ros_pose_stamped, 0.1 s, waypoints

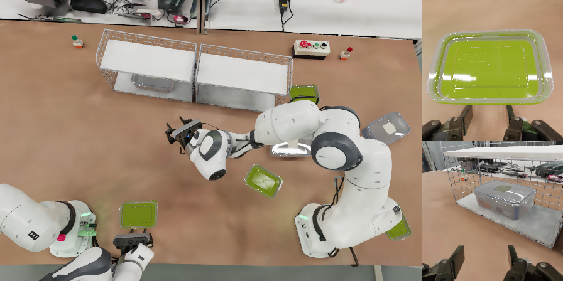R 409 108 104, 75 51 -42, 55 -84 -4, 61. L -49 238 21, 55 6 -83, 5 -100 -3, 49. Camera -2 0 1176, 29 -5 -95, 1 -100 5
right_pose: {position: {x: 0.4087, y: 0.1078, z: 0.1044}, orientation: {x: -0.812, y: -0.229, z: -0.509, w: 0.170}}
right_gripper: {position: 0.0609}
left_pose: {position: {x: -0.0494, y: 0.2380, z: 0.0213}, orientation: {x: -0.957, y: -0.020, z: -0.290, w: 0.023}}
left_gripper: {position: 0.0486}

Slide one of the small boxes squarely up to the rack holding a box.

right_pose: {position: {x: 0.4091, y: 0.1078, z: 0.1044}, orientation: {x: -0.812, y: -0.228, z: -0.509, w: 0.172}}
right_gripper: {position: 0.0616}
left_pose: {position: {x: -0.0156, y: 0.2390, z: 0.0231}, orientation: {x: -0.957, y: -0.020, z: -0.289, w: 0.031}}
left_gripper: {position: 0.0492}
